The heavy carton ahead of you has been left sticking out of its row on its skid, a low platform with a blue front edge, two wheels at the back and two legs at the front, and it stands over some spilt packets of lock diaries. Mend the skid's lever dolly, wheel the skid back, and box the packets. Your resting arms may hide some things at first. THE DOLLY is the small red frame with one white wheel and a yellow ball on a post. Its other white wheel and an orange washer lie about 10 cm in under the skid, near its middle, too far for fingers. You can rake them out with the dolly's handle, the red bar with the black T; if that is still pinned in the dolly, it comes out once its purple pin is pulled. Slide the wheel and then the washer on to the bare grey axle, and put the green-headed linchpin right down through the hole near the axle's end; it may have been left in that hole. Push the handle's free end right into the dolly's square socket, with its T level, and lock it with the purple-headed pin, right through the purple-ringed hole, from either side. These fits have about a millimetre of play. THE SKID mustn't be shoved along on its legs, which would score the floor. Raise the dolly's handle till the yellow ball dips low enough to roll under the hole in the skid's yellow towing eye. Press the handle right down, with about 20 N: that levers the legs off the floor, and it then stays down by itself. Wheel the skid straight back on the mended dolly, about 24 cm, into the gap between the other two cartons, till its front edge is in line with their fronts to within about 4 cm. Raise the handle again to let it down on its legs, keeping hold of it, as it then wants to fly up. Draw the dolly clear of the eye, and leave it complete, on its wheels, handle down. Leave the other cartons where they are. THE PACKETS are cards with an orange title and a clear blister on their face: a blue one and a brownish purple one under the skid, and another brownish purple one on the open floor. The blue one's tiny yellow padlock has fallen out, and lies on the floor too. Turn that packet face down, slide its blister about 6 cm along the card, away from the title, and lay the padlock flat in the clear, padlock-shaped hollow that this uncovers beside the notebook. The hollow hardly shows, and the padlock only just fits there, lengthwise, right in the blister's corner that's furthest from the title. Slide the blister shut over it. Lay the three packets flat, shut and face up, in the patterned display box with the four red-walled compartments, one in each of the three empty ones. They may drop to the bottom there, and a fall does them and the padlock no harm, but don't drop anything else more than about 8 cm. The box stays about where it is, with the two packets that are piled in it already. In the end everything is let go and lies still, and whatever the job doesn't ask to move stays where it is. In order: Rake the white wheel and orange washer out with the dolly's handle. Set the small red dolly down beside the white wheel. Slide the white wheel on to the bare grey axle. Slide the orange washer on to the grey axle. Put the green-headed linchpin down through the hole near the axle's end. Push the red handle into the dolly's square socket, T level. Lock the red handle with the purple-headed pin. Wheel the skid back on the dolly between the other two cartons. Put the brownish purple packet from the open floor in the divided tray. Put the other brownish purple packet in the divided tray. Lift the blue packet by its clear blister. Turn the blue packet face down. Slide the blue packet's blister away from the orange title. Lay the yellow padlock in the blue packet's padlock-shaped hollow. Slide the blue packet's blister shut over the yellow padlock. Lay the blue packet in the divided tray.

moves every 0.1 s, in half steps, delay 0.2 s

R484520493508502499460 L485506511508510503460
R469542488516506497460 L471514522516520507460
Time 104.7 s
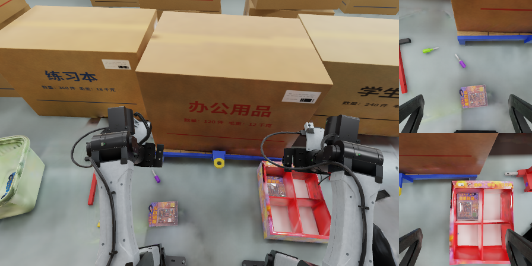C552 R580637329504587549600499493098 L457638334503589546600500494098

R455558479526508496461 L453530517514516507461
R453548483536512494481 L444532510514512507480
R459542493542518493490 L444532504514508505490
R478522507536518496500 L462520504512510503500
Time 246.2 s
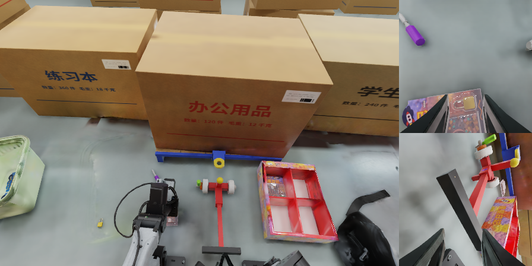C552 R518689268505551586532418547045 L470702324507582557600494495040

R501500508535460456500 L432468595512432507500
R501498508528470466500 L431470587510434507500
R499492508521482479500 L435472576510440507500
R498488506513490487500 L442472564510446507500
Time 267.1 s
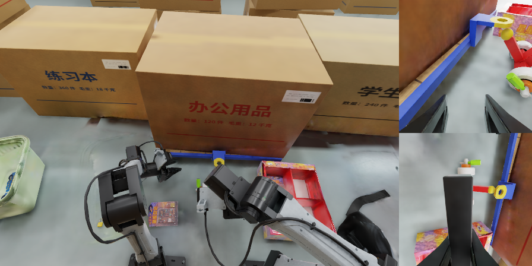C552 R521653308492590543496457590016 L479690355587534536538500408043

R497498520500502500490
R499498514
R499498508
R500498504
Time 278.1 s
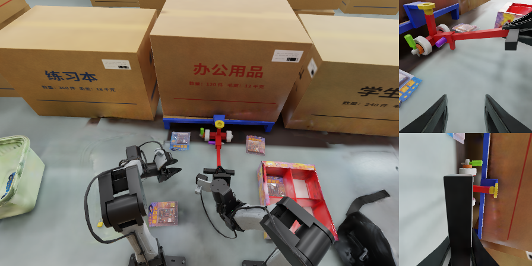C552 R521688351499532595501405532016 L479690354587535536538500408043

R502492534
R500492530
R500492528
R502492524
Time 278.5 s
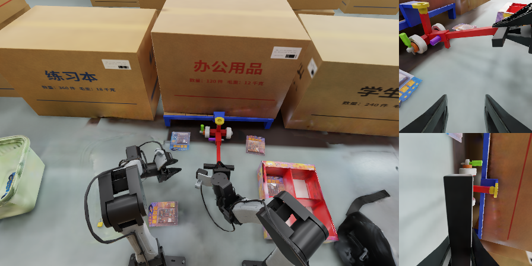C552 R521688356499532595501405532016 L479690354587535536538500408043

R502492528
R504492530502502500490
R504492528
R504492526
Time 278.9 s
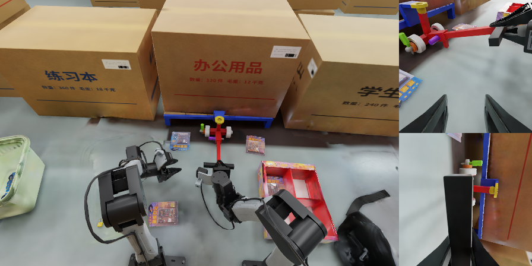C552 R521688357499532595501405532016 L479690354587535536538500408043

R506492524
R503492520
R503492516
R503492516
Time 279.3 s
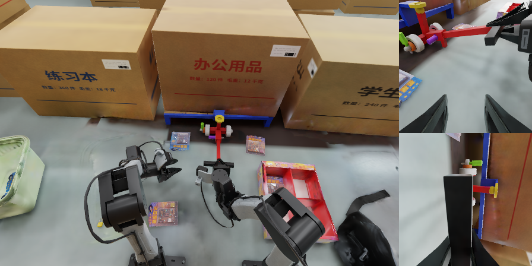C552 R521689359499532595501405532016 L479690354587535536538500408043

R503492516
R503492516
R503492516
R503492514
R503492512
R502492506
R502494502
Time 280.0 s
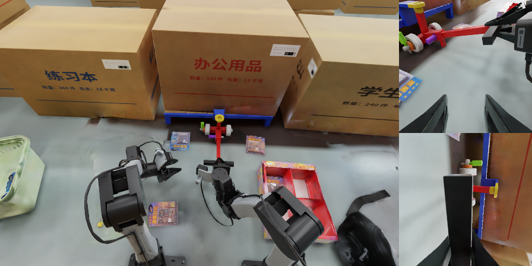C552 R522688361499533595501405533016 L479690354587535536538500408044

R502494500
R500494498
R500494498
R500494498
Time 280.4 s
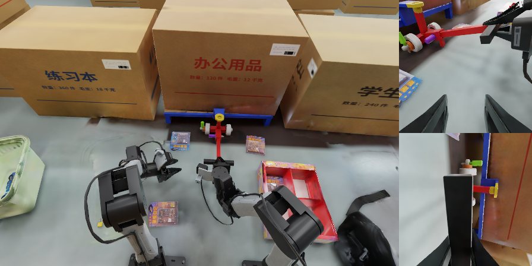C552 R522688361499533594501406533016 L479690354587535536538500408044

R500494498
R502494498
R502494498
R502496498
R502494498
R500494498
R503510490486502497490
R507526480471500492490
R510516475457500491490
R512512469447500491490
R510502469443498492490
R512500469443498494490
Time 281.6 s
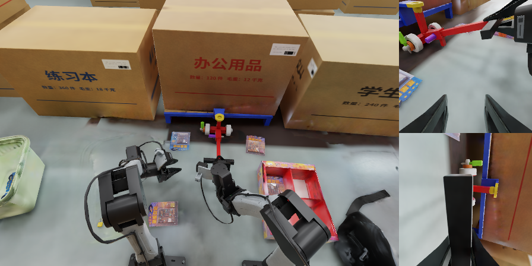C552 R521684361499540592501408540016 L479690354587535536538500408044

R512498471443498494490
R512494471444498496490
R512494475442498496490
R512496475442496496490
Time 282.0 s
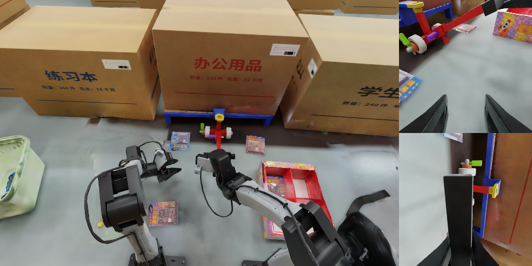C552 R521674362499555584502416555016 L479690354587535536538500408044

R510500475440494496490
R508504475439496494490
R508504475437496494490
R508506475435498494490
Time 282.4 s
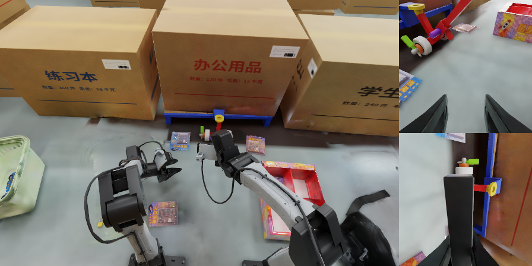C552 R522664364498569572503428569016 L479690354587535536538500408044

R509508477435498494490
R507500486440498498490
R501480516452500505490
R495464544466502508490
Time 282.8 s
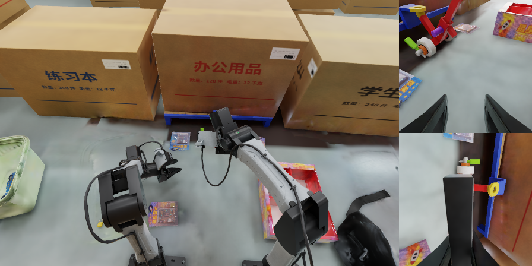C552 R522658367499581559502441581016 L479690354587535536538500408044

R494480530476502508490
R495492510486500507490
R495498486492498506490
R495498482492498506490
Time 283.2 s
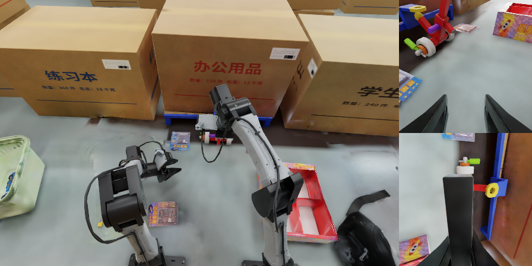C552 R522653376499588547504453588016 L479690354587535536538500408044

R493498486494498504490
R493498486494498504490
R495498488496498504490
R495500492
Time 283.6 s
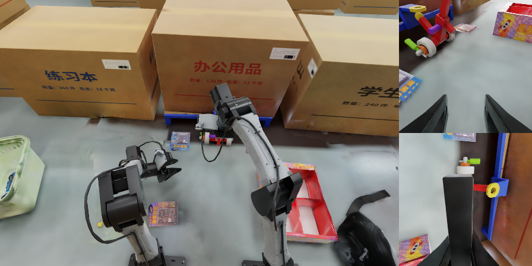C552 R522653375499589546504454589016 L479690354587535536538500408044

R496500496
R496500496
R496500496
R496500496
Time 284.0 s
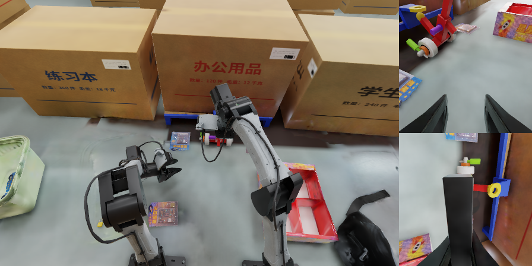C552 R522653374498589545504455589016 L479690354587535536538500408044

R496500498
hold
hold
hold
hold
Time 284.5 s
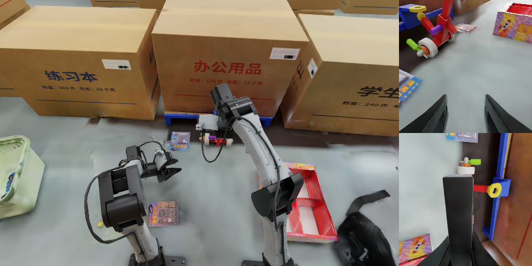C552 R522653374498589545504455589016 L479690354587535536538500408044

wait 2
R494500494
R493500488
R495500478
R494500470
R492500466
R492500466
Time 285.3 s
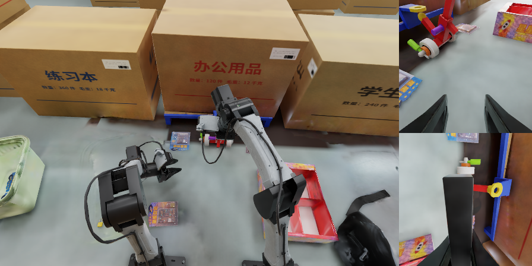C552 R523653371497589545505456589016 L479690354587535536538500408044

R492500468
R492500470
R493500484
R494500496
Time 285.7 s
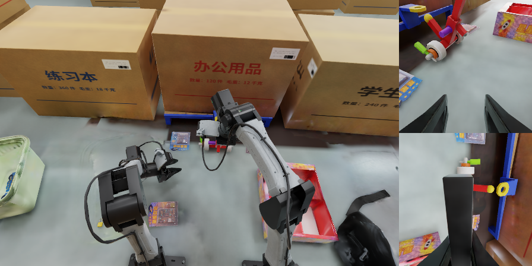C552 R522653366496590544505457590016 L479690354587535536538500408044

R494510494510500497490
R493518482518500497490
R492532462528500496490
R489540455536500496490
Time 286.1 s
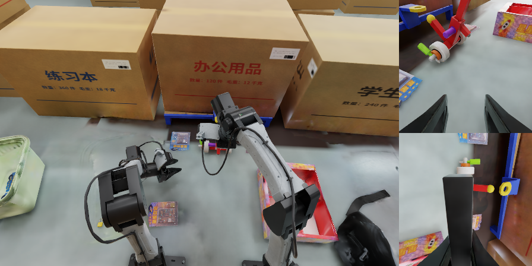C552 R522653362496589545505455589016 L479690354587535536538500408044

R489550455542502495490
R490554463544504495490
R488560471544504497490
R488562475544506497490
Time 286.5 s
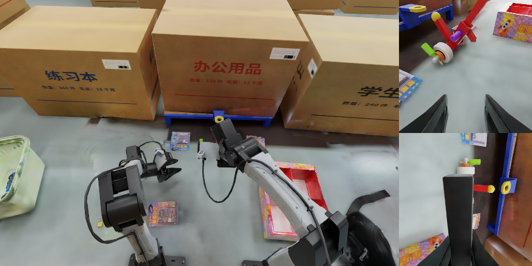C552 R522660349496578562503438578016 L479690354587535536538500408044

R488566475544506497490
R488568473544506497490
R490570475544504497490
R490572475544504497490
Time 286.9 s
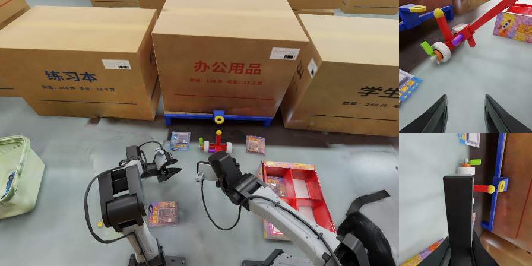C552 R521670342497562578502422562016 L479690354587535536538500408044

R493568478540504497490
R493558484536504496490
R493548490530504496490
R494532498522504497490
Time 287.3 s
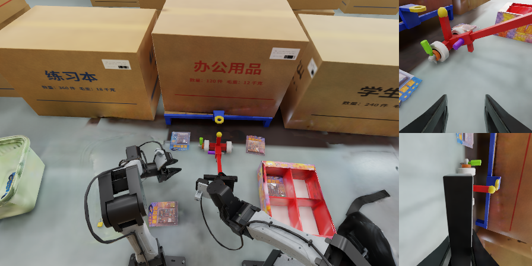C552 R521681336497544590503410544016 L479690354587535536538500408044

R496526498518502497490
R498524496516502497490
R496524494516502497490
R496520494514502497490
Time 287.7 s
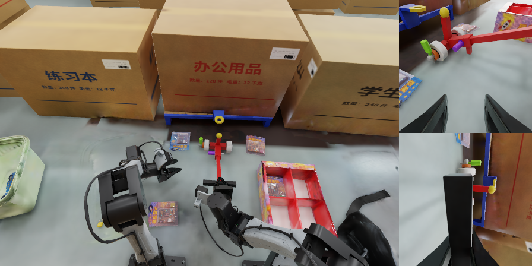C552 R520685335498536593502407536016 L479690354587535536538500408044

R496518496514502497490
R498516496512502497490
R498516496512502497490
R498514496512502497490
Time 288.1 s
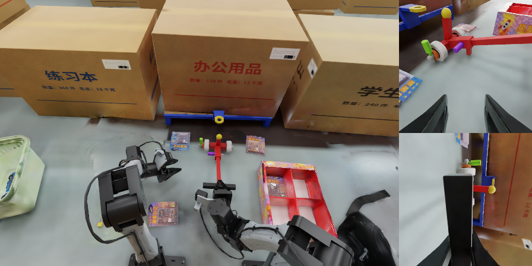C552 R520689334498531595502405531016 L479690354587535536538500408044

R498510496510502497490
R496504498508502497490
R498500500504502498490
hold
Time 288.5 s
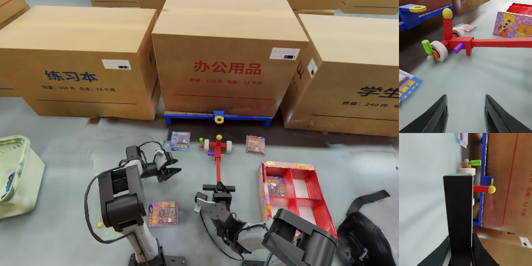C552 R520691333498527596502404527016 L479690354587535536538500408044

hold
hold
hold
hold
hold
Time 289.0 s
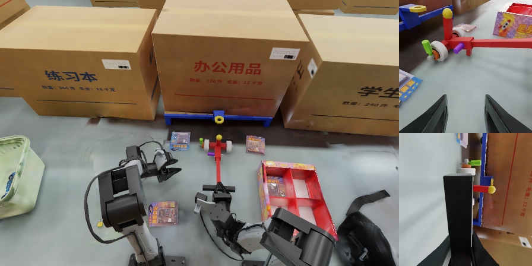C552 R520691333498526596501404526016 L479690354587535536538500408044

hold
hold
R498498502
hold
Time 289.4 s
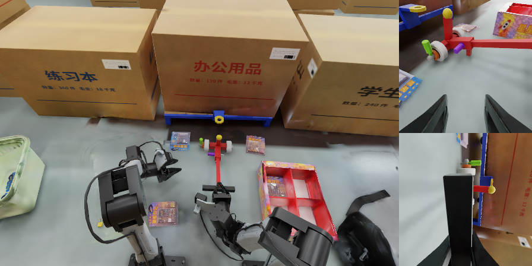C552 R520691333498526597500403526016 L479690354587535536538500408044

R498498502502502500525
R498496502502502500525
R500498502502502500521
R506502502
R510506499
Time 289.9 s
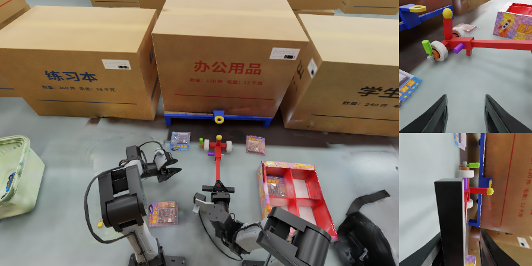C552 R519690333497525597502403525040 L479690354587535536538500408044

R510508499
R510506499
R525524480489508491500
R539540459483514487500
